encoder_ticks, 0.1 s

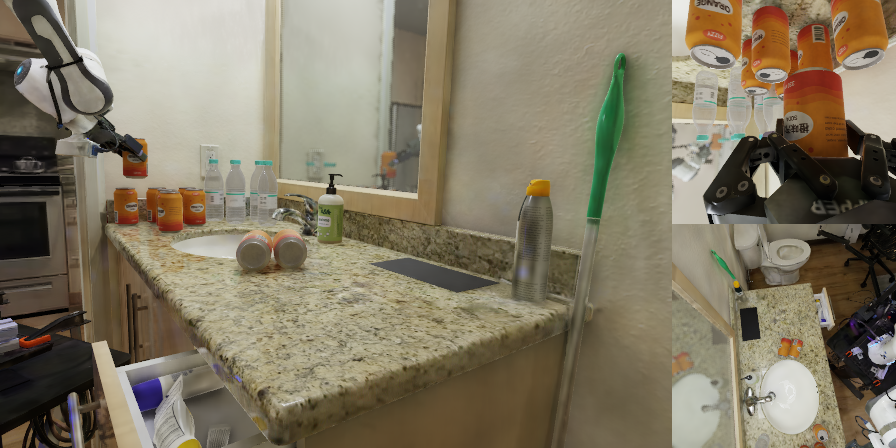R joints -18 2 33 -132 -125 162 136, 609 168 210, 84 -2 -54, 5 100 4, 65. Camera -294 -838 211, 92 38 -15, 38 -92 3
1846,2071,2421,551,624,3897,3593,65

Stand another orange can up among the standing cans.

1847,2044,2426,531,604,3911,3601,26
